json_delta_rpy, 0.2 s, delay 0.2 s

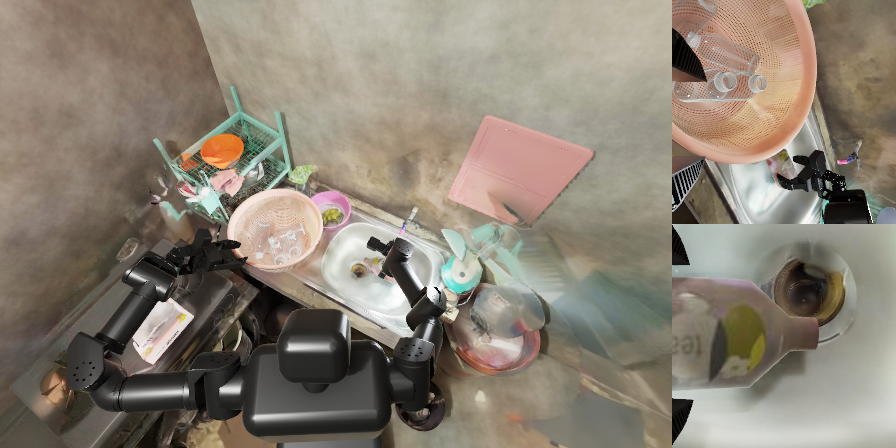R 549 -286 596, 10 12 -99, 86 -52 3, 94. L 456 275 971, 41 -71 -57, -87 -49 0, 59. Camera -119 -47 2046, 54 -1 -84, -3 -100 -1

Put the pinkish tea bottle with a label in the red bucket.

{"right": {"position": {"x": 0.1, "y": 0.8, "z": -2.2}, "rotation": {"roll": 0.1, "pitch": 0.0, "yaw": -0.3}, "grip": 0.85}}
